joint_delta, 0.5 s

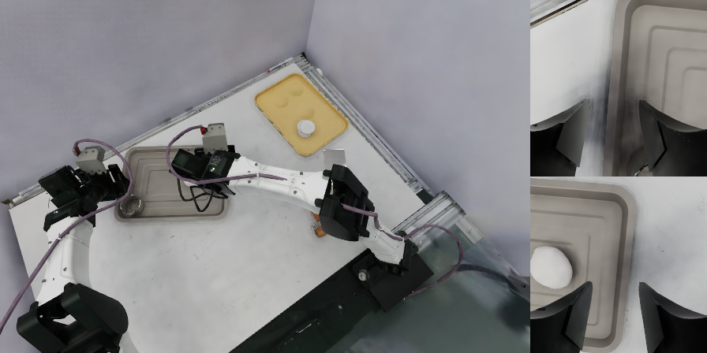R joints 38 135 119 -50 35 57, 470 -43 84, 61 -26 -75, -44 -89 -6, 52. L joints -2 147 122 -20 19 17, 632 243 28, 66 -35 -67, -45 -89 2, 56. Camera 158 -2 759, 30 -20 -93, -55 -84 0

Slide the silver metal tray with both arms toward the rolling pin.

R527569501477531589505 L494564582500533524499
